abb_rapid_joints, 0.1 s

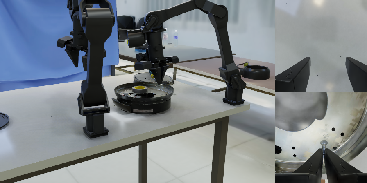R joints 65 107 88 -77 -7 56, 119 -13 107, -15 -6 -99, 14 -99 4, 2. L joints -11 66 64 -72 -1 51, 222 269 177, 28 -4 -96, -85 -48 -22, 40. Camera -805 625 385, 83 -48 -28, -50 -86 0
T_ROB_R: MoveAbsJ [64.7,107.1,87.5,-77.5,-6.5,56.2], vmax, fine, tool0;
T_ROB_R: g_MoveTo 1.6;
T_ROB_L: MoveAbsJ [-10.6,65.9,63.9,-71.7,-0.5,50.9], vmax, fine, tool0;
T_ROB_L: g_MoveTo 39.8;

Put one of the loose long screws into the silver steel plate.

T_ROB_R: MoveAbsJ [71.9,111.8,92.3,-77.7,-6.1,52.7], vmax, fine, tool0;
T_ROB_R: g_MoveTo 0.0;
T_ROB_L: g_MoveTo 39.7;
